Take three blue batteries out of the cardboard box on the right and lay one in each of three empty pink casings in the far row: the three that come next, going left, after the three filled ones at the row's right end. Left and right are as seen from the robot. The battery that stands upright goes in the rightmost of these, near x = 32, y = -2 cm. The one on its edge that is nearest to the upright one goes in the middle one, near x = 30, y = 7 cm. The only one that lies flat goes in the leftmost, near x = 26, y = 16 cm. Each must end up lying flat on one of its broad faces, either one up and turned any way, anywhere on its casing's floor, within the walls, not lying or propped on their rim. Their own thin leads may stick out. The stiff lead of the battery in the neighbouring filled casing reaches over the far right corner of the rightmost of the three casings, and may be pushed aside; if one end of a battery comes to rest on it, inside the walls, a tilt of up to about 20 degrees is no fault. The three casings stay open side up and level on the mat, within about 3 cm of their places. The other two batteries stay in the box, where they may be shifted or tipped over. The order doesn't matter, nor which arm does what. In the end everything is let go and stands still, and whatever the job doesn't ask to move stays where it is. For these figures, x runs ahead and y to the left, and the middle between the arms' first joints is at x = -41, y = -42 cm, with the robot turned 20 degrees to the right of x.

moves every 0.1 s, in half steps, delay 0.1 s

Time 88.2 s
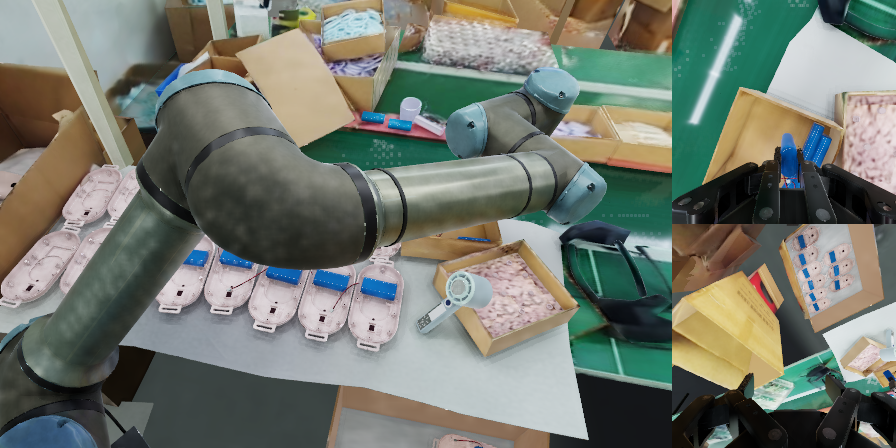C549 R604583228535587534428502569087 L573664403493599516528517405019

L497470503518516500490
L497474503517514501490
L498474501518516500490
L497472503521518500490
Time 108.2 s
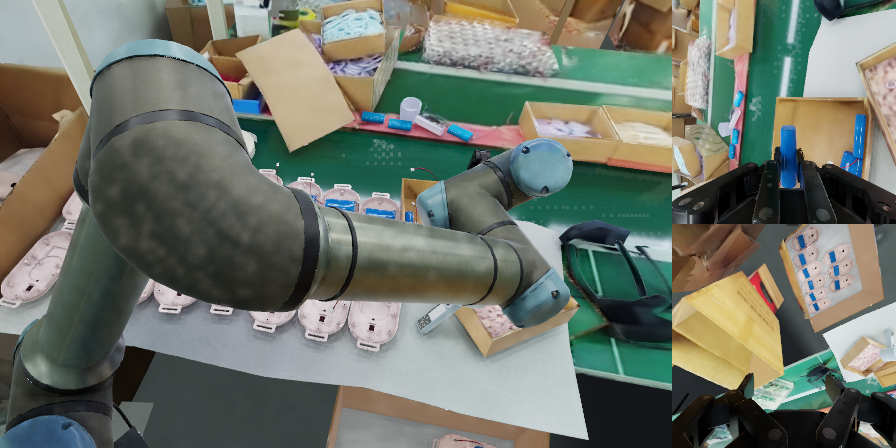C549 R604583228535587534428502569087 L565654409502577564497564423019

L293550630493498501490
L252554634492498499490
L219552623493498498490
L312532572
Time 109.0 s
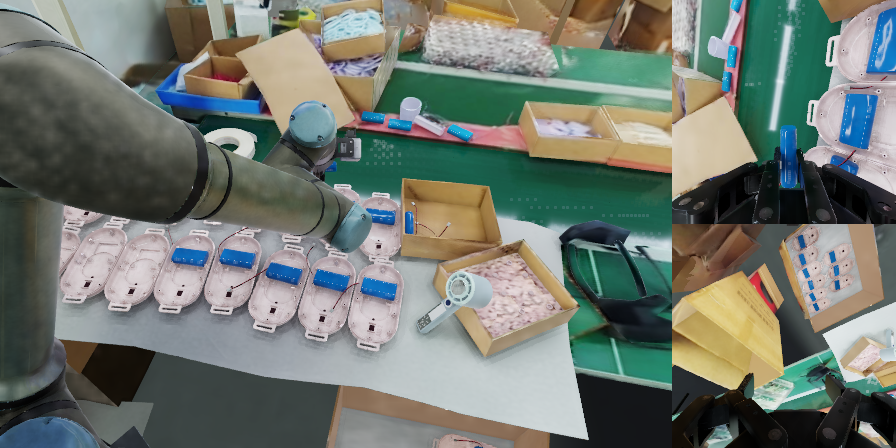C549 R604583228535587534428502569087 L487668443502581559499559419019

L303514502507502499490
L243516490508502501490
L293508476508502501490
L345504471507502502490
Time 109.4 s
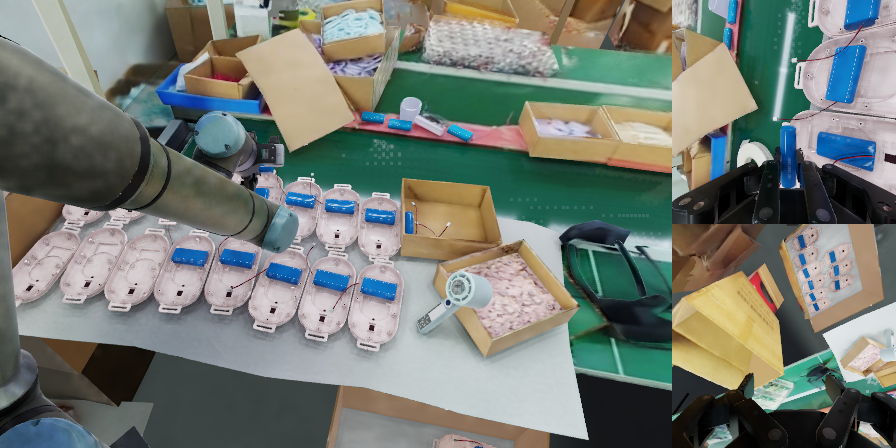C549 R604583228535587534428502569087 L450671443502578562498562422019

L404502479
L457500489
L489500496
hold
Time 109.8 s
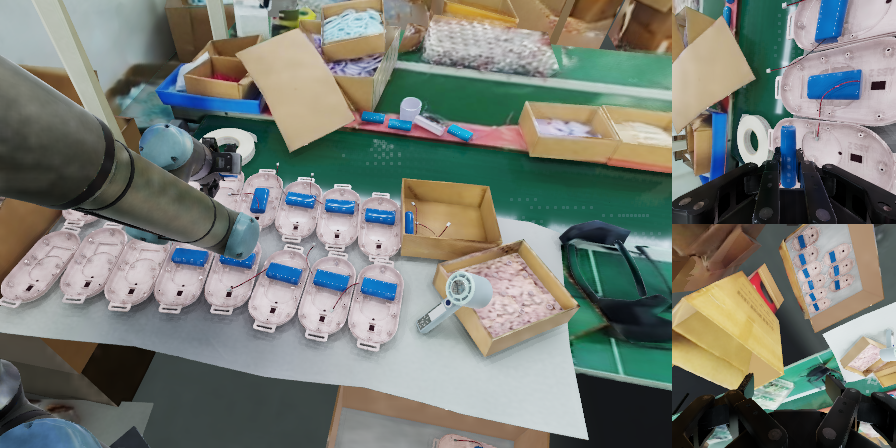C549 R604583228535587534428502569087 L434671439502577564497564423019

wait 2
L496514498
L493524498
L490534498500498500490
L490534498498496501490
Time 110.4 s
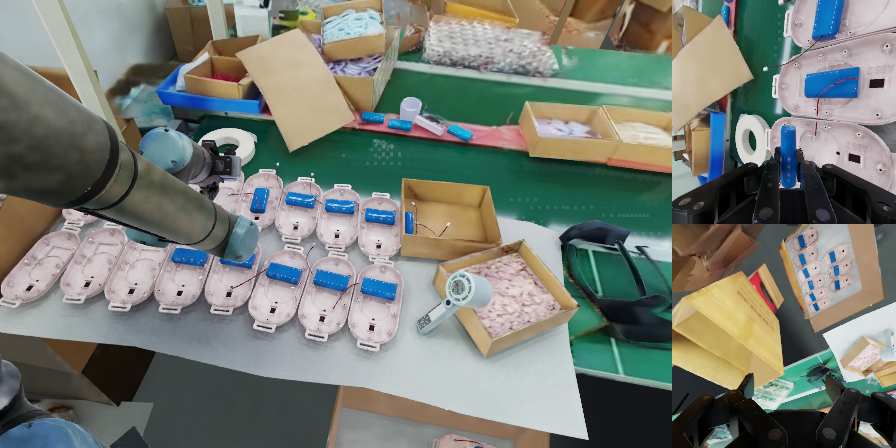C549 R604583228535587534428502569087 L433673439502576564498564424019

L493526498
L496524498
L502522499
L500522497
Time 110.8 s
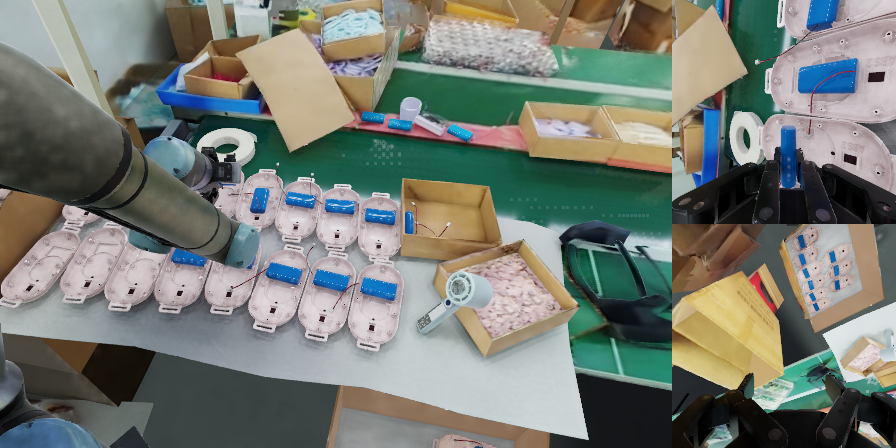C549 R604583228535587534428502569087 L432678439501577564499564423019

L502516499
L499508498500500500514
L500504500500500500512
L499504490500500500513
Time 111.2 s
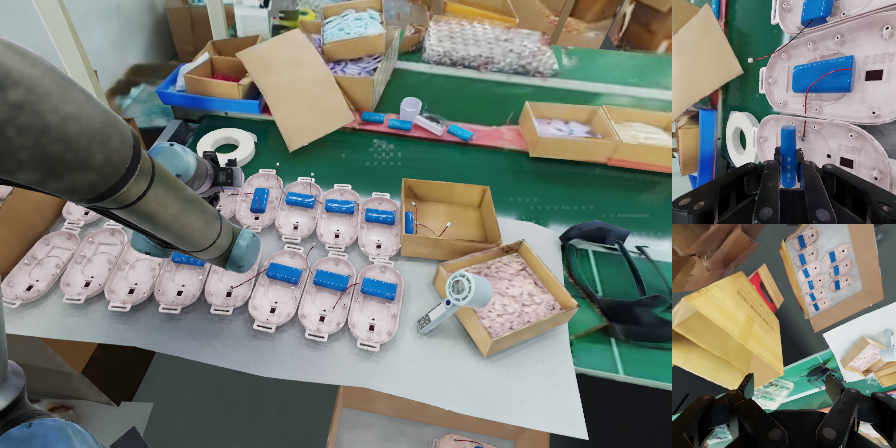C549 R604583228535587534428502569087 L432680439501577564499564423021

L500506482500500500507
L500506472
L500504469
L500502479
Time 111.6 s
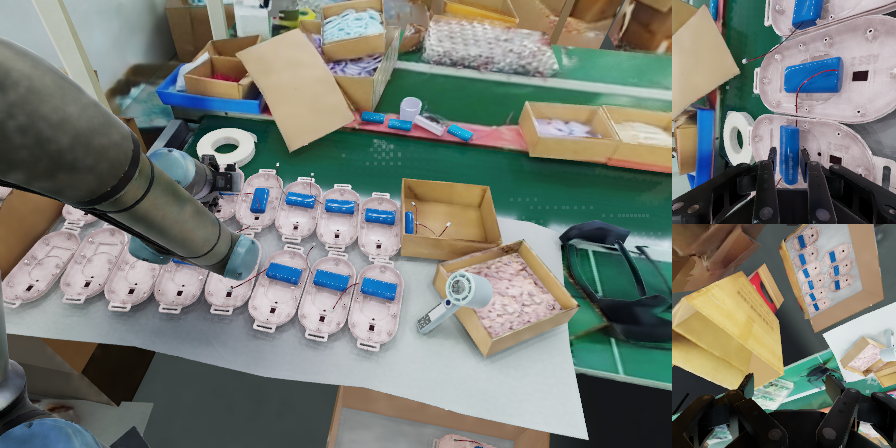C549 R604583228535587534428502569087 L432681436501577564499564423031

L501500483
L501498486
L500490484
L501480492
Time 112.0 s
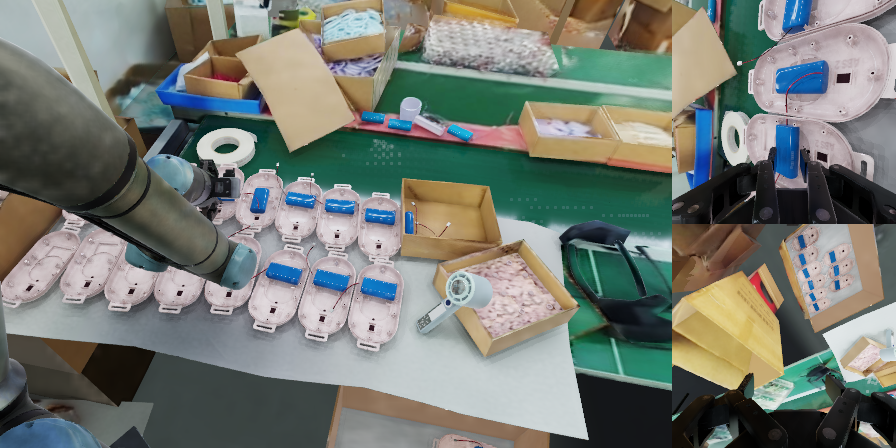C549 R604583228535587534428502569087 L432681432501577564499564423031

L499472496484500500514
L500472497466500500514
L499468498455500499514
L500468497453500500500
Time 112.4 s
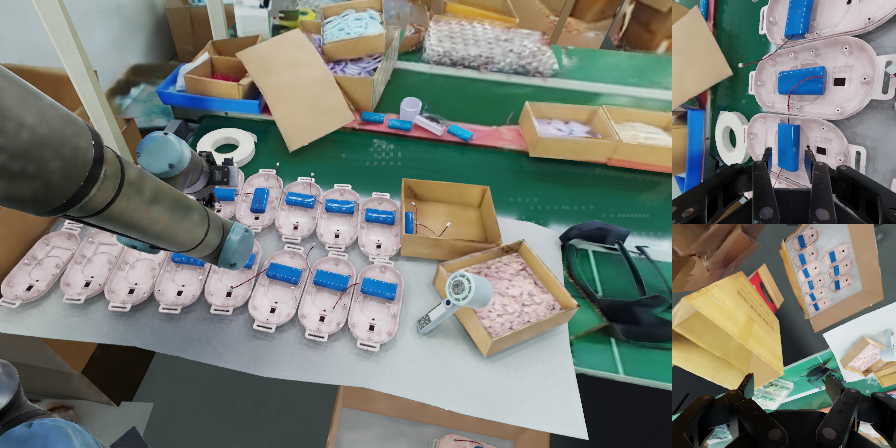C549 R604583228535587534428502569087 L432677431501582557498557418043

L500466497456500501500
L500466497456500501500
L499468498456500501500
L499468498454500502500
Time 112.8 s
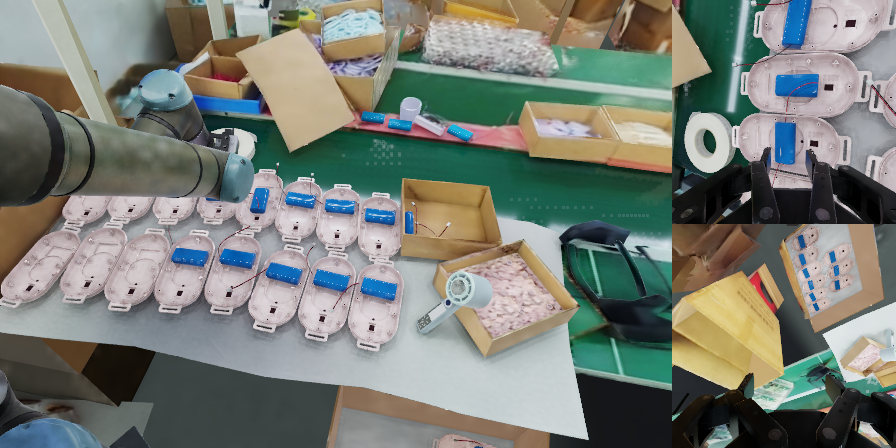C549 R604583228535587534428502569087 L432671430501596527498527404045

L500480500472500500500
L499492498487500500500
hold
hold
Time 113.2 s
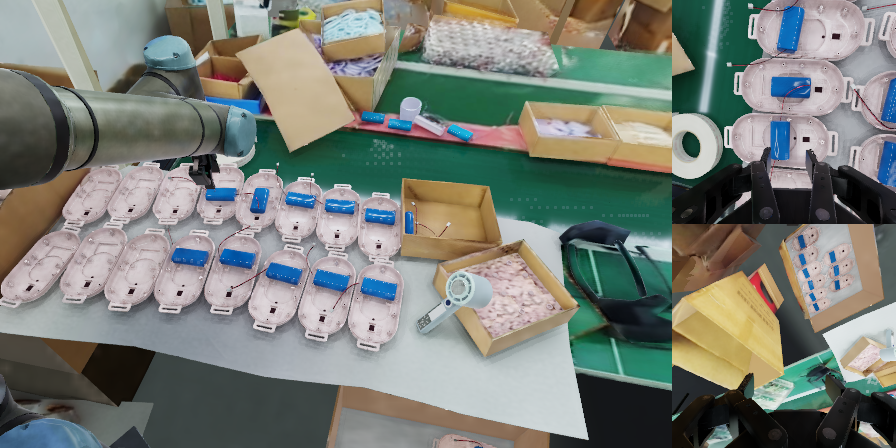C549 R604583228535587534428502569087 L432667430500599512498512401045

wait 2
L511500504500504500500
L546500508497518503500
L601498514493538504500
L655496516487558503500
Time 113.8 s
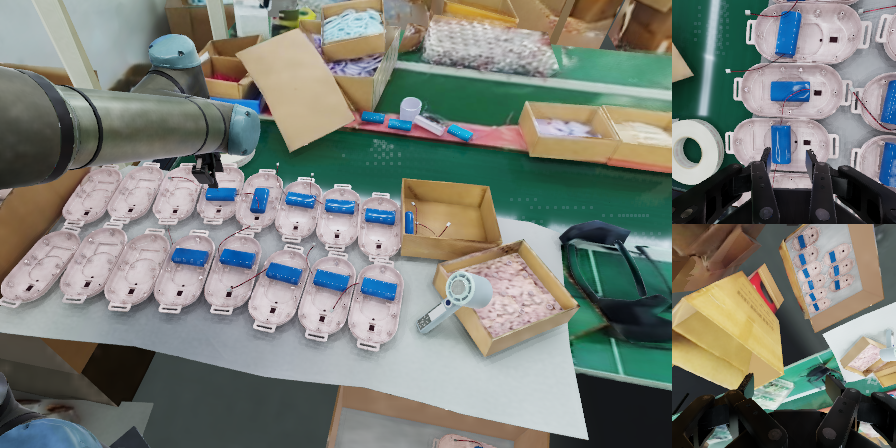C549 R604583228535587534428502569087 L434667430500599511495511401045

L698496508484572503500
L729496492483586504500
L752494470481594506500
L764492447480600504500
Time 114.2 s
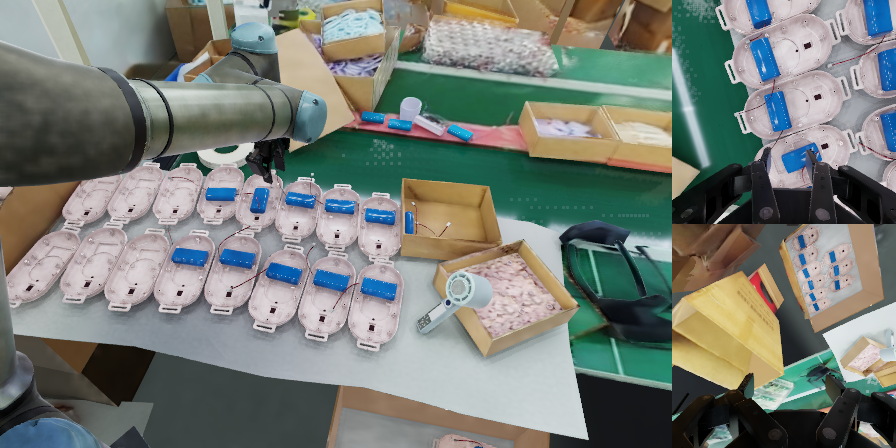C549 R604583228535587534428502569087 L472666431500600501447501415045

L765494423480600504500
L752494402479598502500
L731494389480592504500
L698494385481582503500
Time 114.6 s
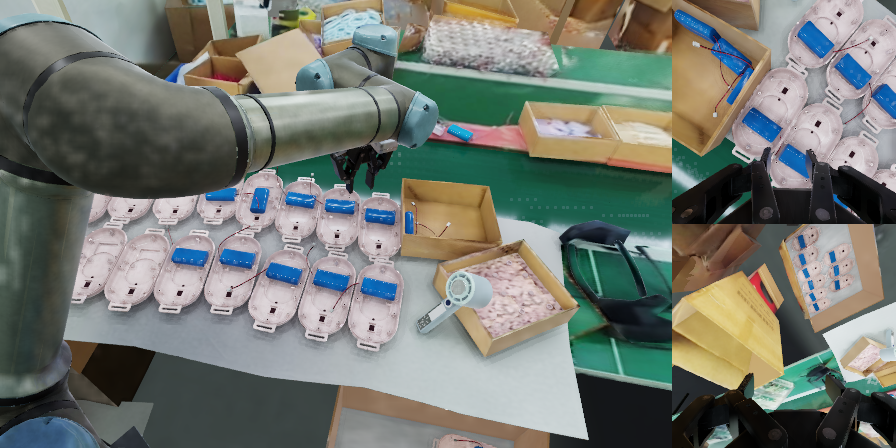C549 R604583228535587534428502569087 L519664417495599489408491463045

L662498392484568503500
L618500411486552502500
L573500441491532502500
L531502471496514501500
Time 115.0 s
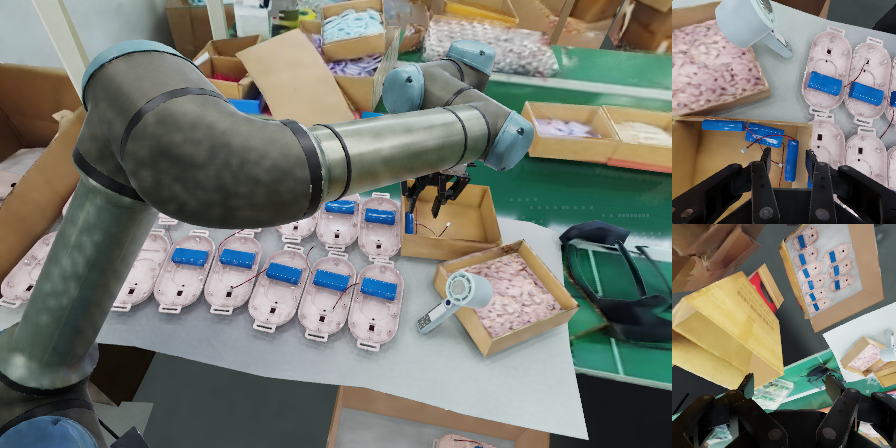C549 R604583228535587534428502569087 L547663399487598483401488503045

L508502491
hold
hold
hold
L502514496500500500522
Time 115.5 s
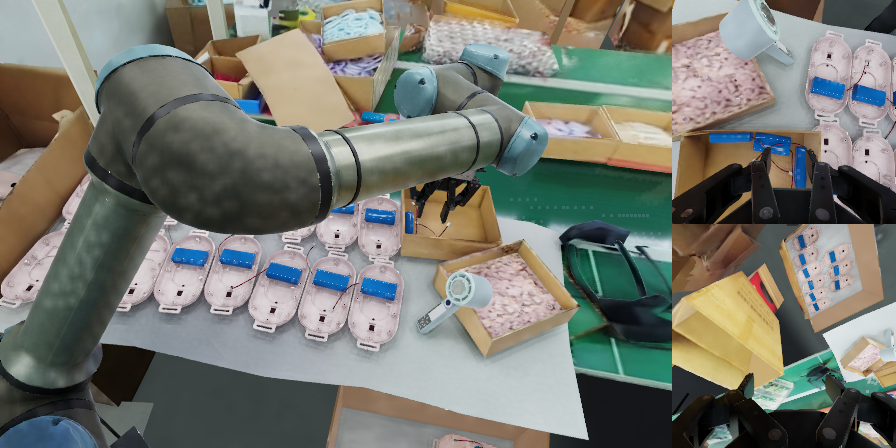C549 R604583228535587534428502569087 L549663397486597482401487507045

L505524493500500500522
L505534490502500499522
L505534490500500500510
L504534489
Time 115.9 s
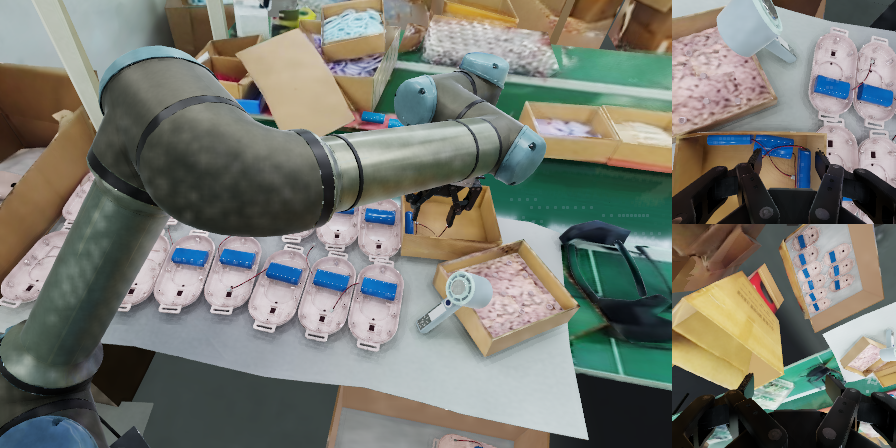C549 R604583228535587534428502569087 L550667396487598483401488507067

L505530490
L504532489
L504530492502498499500
L502532490
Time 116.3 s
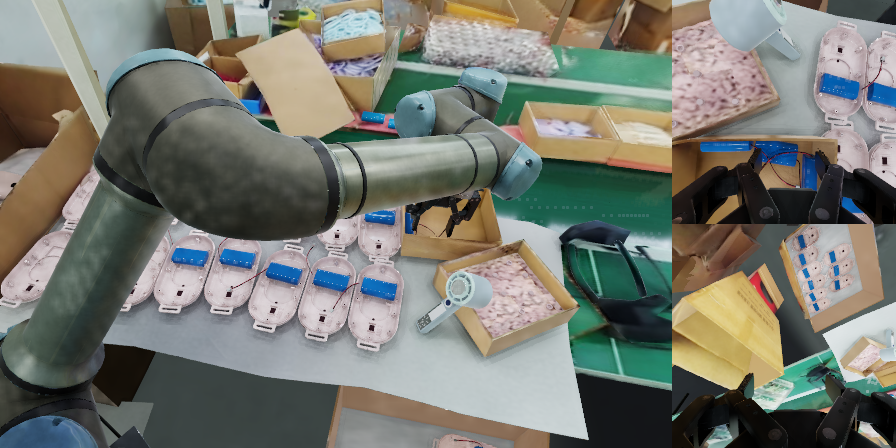C549 R604583228535587534428502569087 L550672395487598483401488507067

L499532490
L499528493
L499528496
L499520498
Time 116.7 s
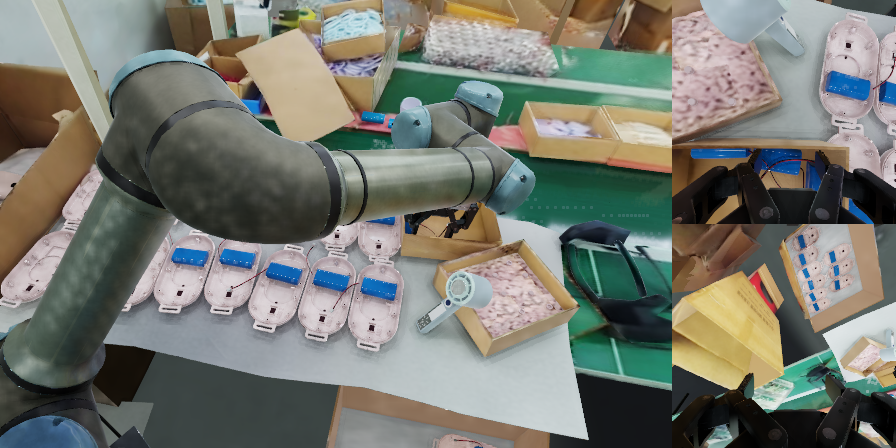C549 R604583228535587534428502569087 L550678394487598483401488506067

L499516498
L501508504
L502506512503500500500
L501502520510502499500
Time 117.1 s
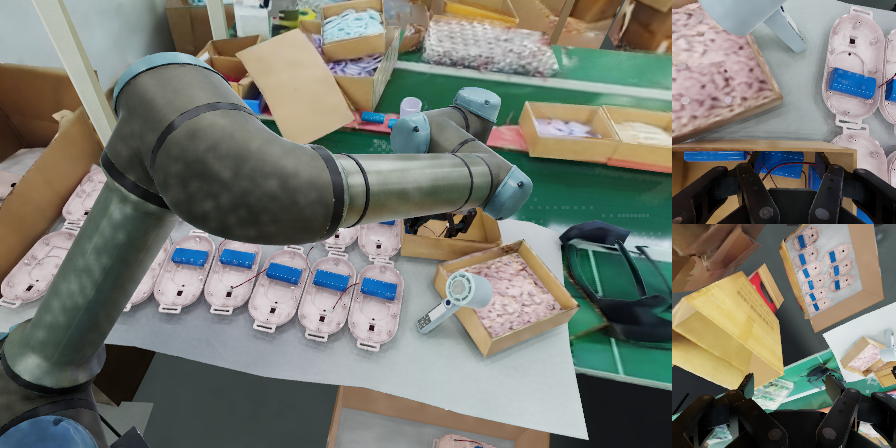C549 R604583228535587534428502569087 L551680394487598483401488506067

L501500526514502498500
L501500526517502499500
L502498524517502499500
L512502514511502501511
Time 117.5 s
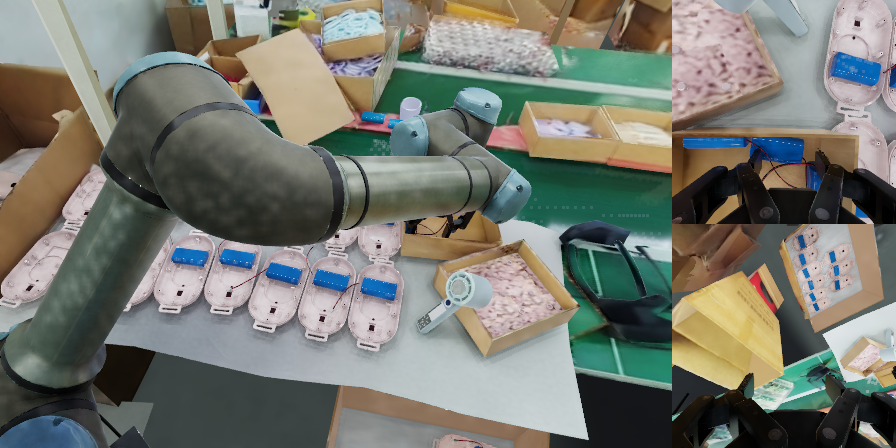C549 R604583228535587534428502569087 L551681398488599490401488506067

L522504505507502502511
L530506498503500503510
L516510494506500500500
L506510495
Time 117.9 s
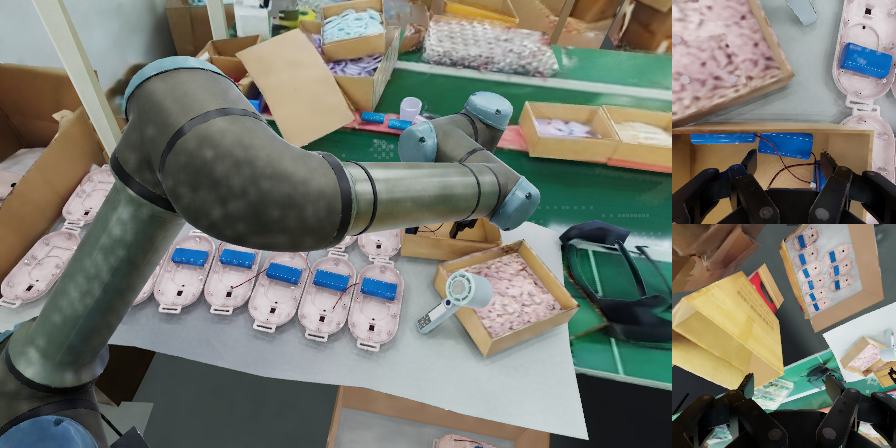C549 R604583228535587534428502569087 L554681399487599496401487507078

L499518493
L500520497
L499522496
L497516497
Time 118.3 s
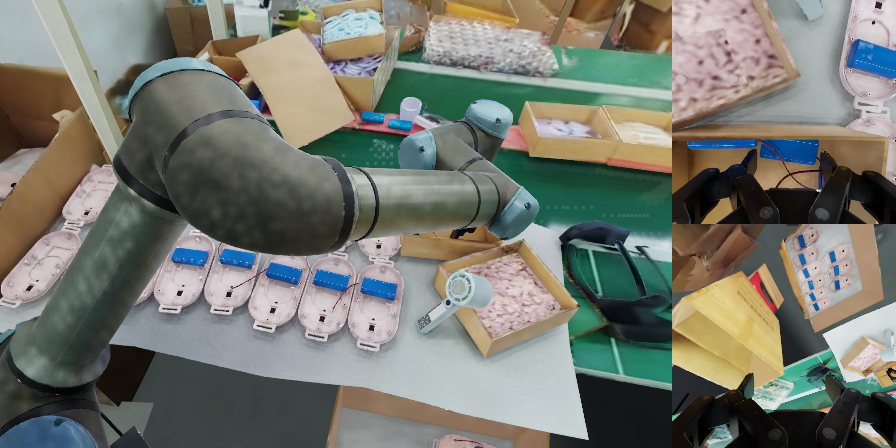C549 R604583228535587534428502569087 L554685399487599498401487506078

L499506498
L502504499
L502502499502500499480
L503502500502500499480
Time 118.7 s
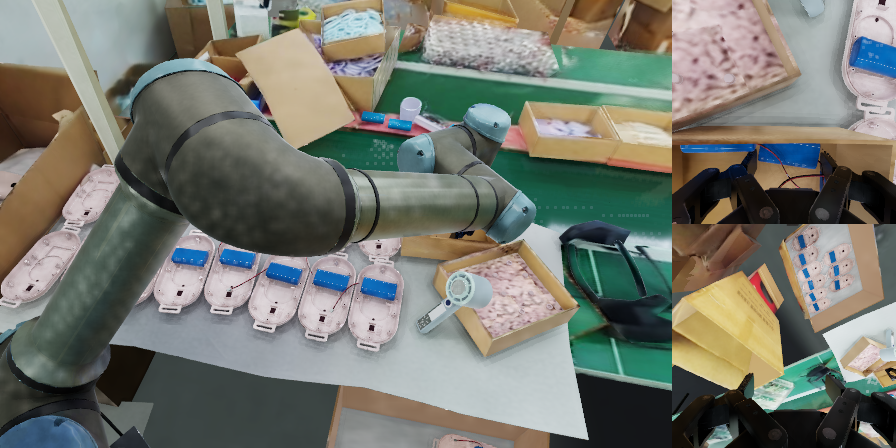C549 R604583228535587534428502569087 L554686398487599498401487506078

L502500499502500499480
L502498499500500500487
L502498499500500500487
L500498500500500500487
